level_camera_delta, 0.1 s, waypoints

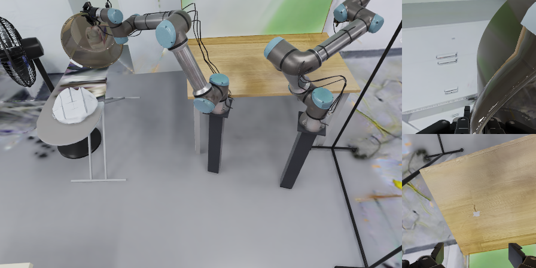R 812 879 1522, 14 86 49, -97 3 24, 87. L -706 867 1658, -80 24 55, 9 96 -28, 17. Camera 2027, 0 77 64, 100 0 0

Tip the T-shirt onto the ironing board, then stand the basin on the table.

L582528579473507493483
